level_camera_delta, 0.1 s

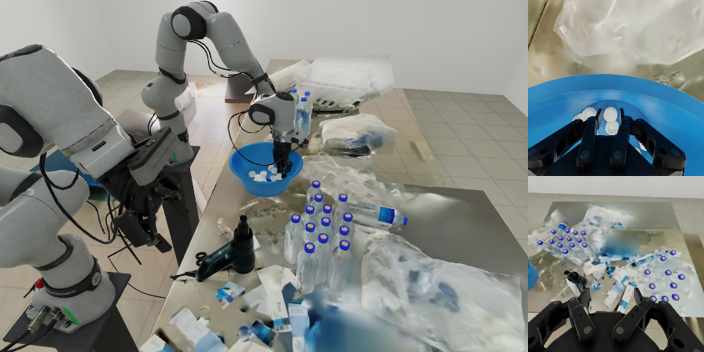R -159 419 398, 48 88 -7, -13 -1 -99, 90. L 76 788 1096, 1 100 0, 41 0 -91, 40. Camera 816, 0 59 81, 100 0 0

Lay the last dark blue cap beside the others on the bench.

L473461487501496501501
